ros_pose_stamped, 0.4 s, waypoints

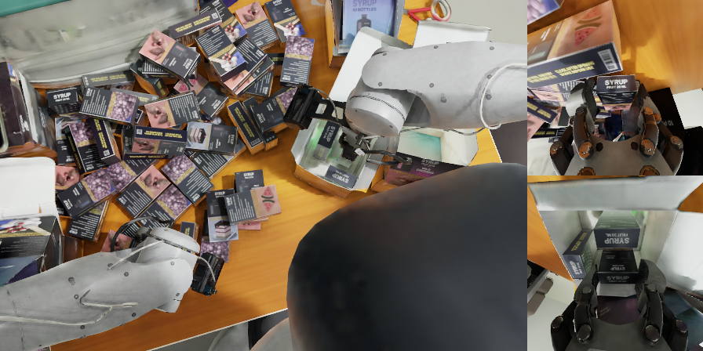R 369 -143 109, 1 2 -100, 77 -63 0, 56. L 273 271 44, 20 28 -94, -81 58 0, 60. Camera 165 76 1022, 20 -5 -98, -26 -97 0
right_pose: {position: {x: 0.3686, y: -0.1428, z: 0.1085}, orientation: {x: -0.904, y: -0.428, z: -0.008, w: 0.005}}
right_gripper: {position: 0.0563}
left_pose: {position: {x: 0.2729, y: 0.2707, z: 0.0437}, orientation: {x: -0.449, y: 0.877, z: 0.079, w: 0.154}}
left_gripper: {position: 0.0600}

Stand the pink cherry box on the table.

right_pose: {position: {x: 0.3671, y: -0.1436, z: 0.0898}, orientation: {x: -0.904, y: -0.427, z: -0.005, w: 0.004}}
right_gripper: {position: 0.0511}
left_pose: {position: {x: 0.2737, y: 0.2714, z: 0.0437}, orientation: {x: -0.449, y: 0.877, z: 0.077, w: 0.156}}
left_gripper: {position: 0.0501}
